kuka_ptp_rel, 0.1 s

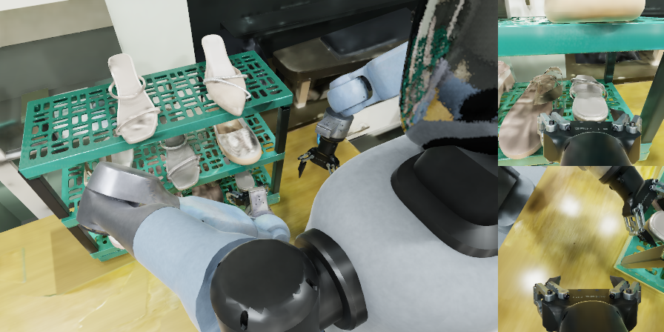R joints -126 -43 68 111 36 -13 -43, 342 -156 160, -12 25 -96, 91 41 -1, 91. L joints 169 66 -79 -109 -80 -34 -76, 472 17 116, 88 -19 -44, -21 -98 -1, 86. Camera -70 266 887, 59 -29 -75, -44 -90 0

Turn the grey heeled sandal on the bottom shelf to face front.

R: GRIP(92.3)
L: PTP_REL {A1 -0.37, A2 0.64, A3 0.45, A4 0.14, A5 -0.84, A6 -0.71, A7 -0.38}
L: GRIP(46.3)
